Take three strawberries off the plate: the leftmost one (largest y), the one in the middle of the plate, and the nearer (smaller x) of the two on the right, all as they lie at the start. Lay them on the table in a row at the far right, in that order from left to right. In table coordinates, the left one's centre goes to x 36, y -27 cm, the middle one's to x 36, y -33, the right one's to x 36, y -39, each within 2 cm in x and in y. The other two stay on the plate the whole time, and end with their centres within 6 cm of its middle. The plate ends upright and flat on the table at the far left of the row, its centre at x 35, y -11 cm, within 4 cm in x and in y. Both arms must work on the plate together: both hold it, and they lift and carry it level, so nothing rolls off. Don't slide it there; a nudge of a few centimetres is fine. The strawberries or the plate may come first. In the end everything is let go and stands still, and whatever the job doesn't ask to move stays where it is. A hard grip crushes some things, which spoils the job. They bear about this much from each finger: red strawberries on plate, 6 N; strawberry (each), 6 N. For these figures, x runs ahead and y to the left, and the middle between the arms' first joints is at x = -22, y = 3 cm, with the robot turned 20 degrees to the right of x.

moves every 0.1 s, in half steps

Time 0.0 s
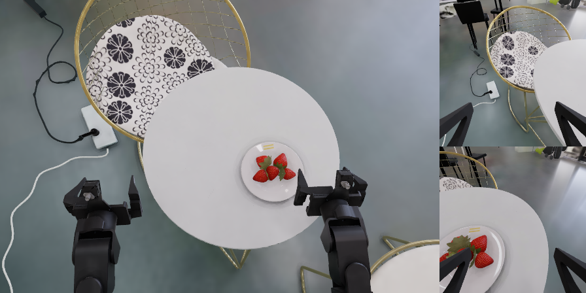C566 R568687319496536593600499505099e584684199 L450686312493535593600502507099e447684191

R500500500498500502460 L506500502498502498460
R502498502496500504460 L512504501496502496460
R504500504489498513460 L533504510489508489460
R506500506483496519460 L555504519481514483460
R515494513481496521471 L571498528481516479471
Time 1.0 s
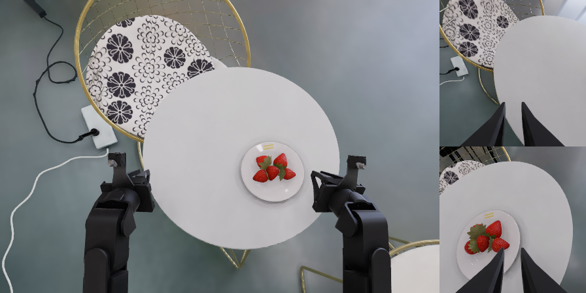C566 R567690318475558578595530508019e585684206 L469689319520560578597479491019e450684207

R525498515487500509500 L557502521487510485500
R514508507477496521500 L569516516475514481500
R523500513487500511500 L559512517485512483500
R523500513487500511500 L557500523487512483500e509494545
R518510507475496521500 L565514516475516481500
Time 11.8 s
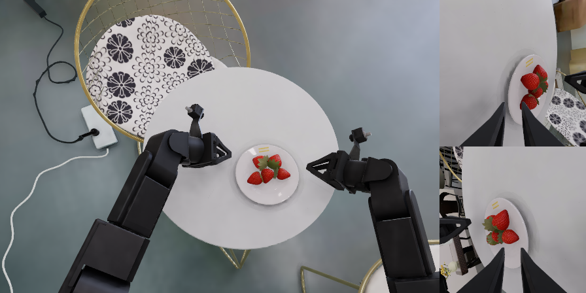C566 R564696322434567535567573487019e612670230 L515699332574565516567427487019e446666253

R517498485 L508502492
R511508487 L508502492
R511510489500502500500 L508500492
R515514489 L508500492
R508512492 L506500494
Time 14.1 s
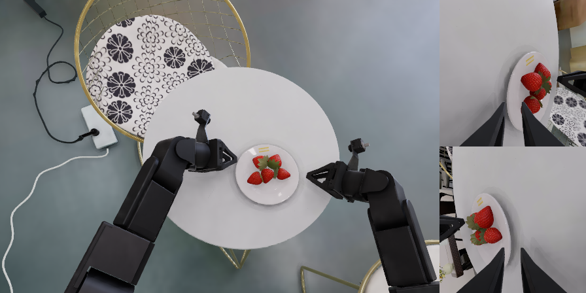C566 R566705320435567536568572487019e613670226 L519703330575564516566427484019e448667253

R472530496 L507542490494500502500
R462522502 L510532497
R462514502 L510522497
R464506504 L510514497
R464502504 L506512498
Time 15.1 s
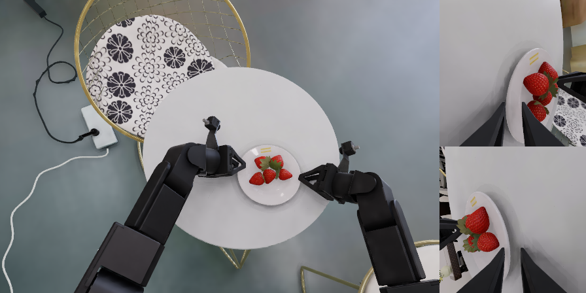C566 R561708320436568536568572486019e610671227 L525707328575565515566427484019e452668253

R464502500 L500512498
R468502500 L498510498
R470502500 L496510500
R470504498 L496510500
R470504498 L496508500
R478506499500500504494 L496506502500500500494
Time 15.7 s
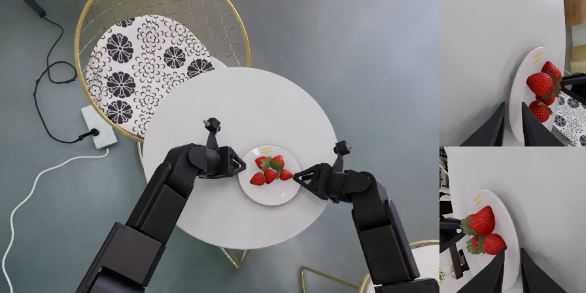C566 R558708320434567535567573487018e608672228 L525708328575565514567427485018e452668253

R494506500500500500494 L494508502500500500494
R502506498500500500490 L492508502498498500490
R504502498500500500492 L494504502500500500492
R502500498500500500494 L496500502500500500494e492494506
R502500500500500500495 L496500502500500500495
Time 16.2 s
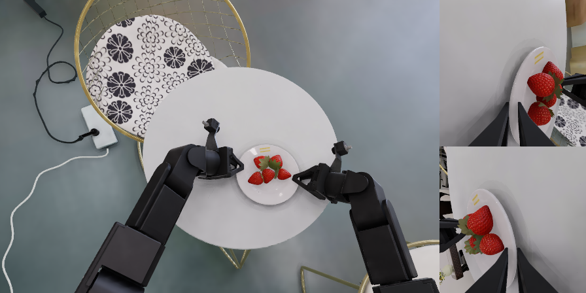C566 R558709321434567535567573487010e608672228 L525709328575565515566427486010e452667253

R502500500500500500495 L494502500500502502495
R502500500500500500504 L494504500500502502504
L496504500
L496504498
hold
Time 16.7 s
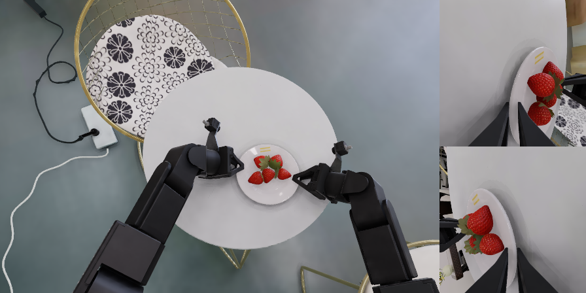C566 R558709321434567535567573487010e608672228 L525709328574565514567427486010e452667253

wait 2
R502496498 L498496500
R502494500 L498494500
R502476500 L498476500
R502460500 L498460500
R498446508 L492446508
R491438514508498500500 L487438513508498496500
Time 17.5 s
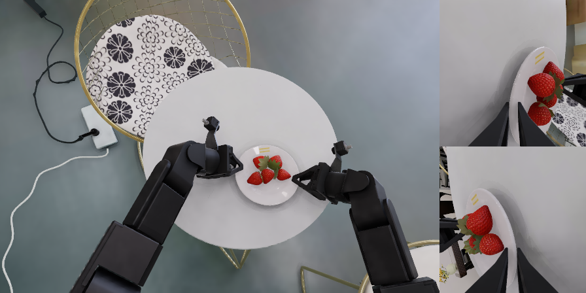C566 R557707319434568533567573484010e608672228 L524707327573567512568428488010e450667253

R473450524508496500500 L469448524508496496500
R456458536508496498500 L450458529506494496500
R435468542508496498500 L432474534504494496500
R427476546508496502500 L422478538506494498500
R438480540504496502500 L434484536502494498500
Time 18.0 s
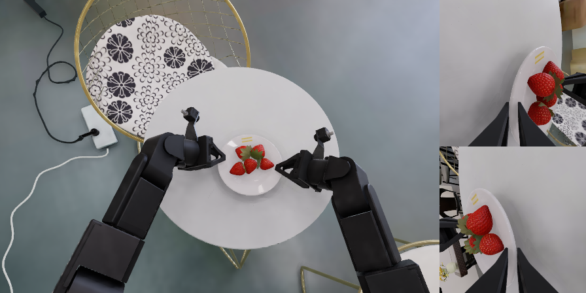C566 R544702325433567532568573488010e602672237 L511702332574566516568427488010e443665253

R442486539504496500500 L436490532502492498500
R437486542 L432490534502492498500
R436486540504496502500 L430488534502492500500
R433484542 L430486536500492500500
R437484544504496500500 L432488536502492498500
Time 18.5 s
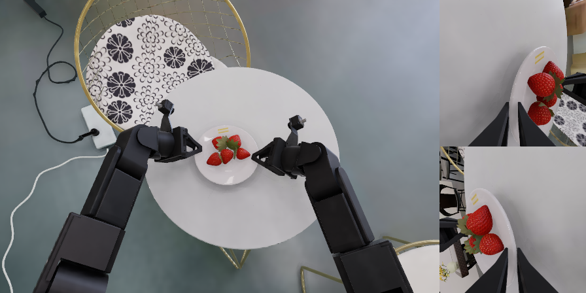C566 R530702332432567529568573490010e592671247 L497702337573566518568428491010e437661255

R436484540 L432488534502494498500
R434486540504496500500 L432490532500494498500
R434488540 L430492534500492498500
R444486539502498500500 L440492531500492498500
R452496533502498502500 L450500525500494498500
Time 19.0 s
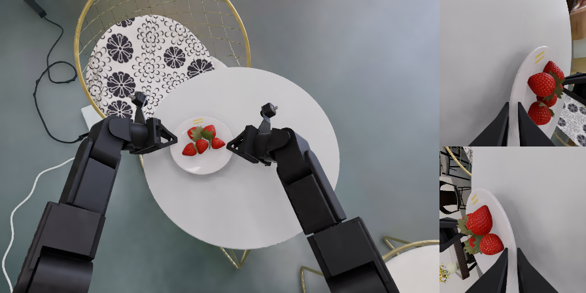C566 R516702339431567527568573492010e582669256 L483702343572566520569428493010e432657257

R462502530 L461508524502494498500
R469508522502498500500 L465510518
R479508517 L475512515
R487506515 L485510513
R495504514 L491508512
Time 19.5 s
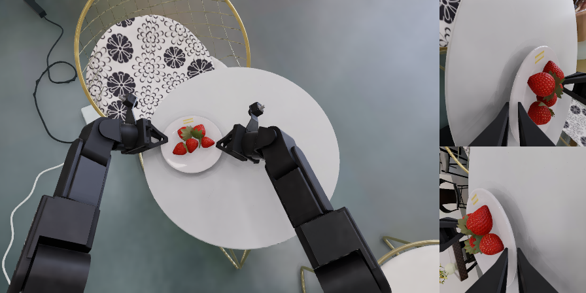C566 R510707341430567525568573494010e577667260 L476707345572566522569427494010e432654260

R501504514 L495506510
R503502514 L499504510
R505500514 L501504510
R505500514 L501504512
R507504510 L504506508
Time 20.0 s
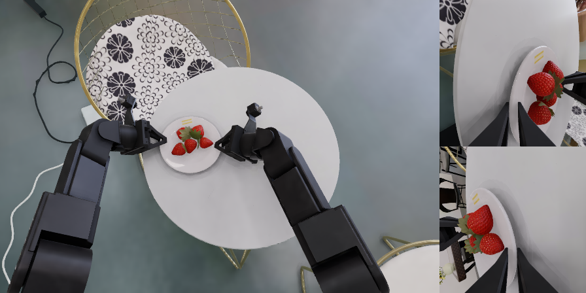C566 R509709342430567526568573496010e576667260 L476709346572565522568427493010e432652262

R508504508 L504506504
R508504506 L504504502
R508504504 L504504502
R508504504 L504504502
R508502504 L504504502
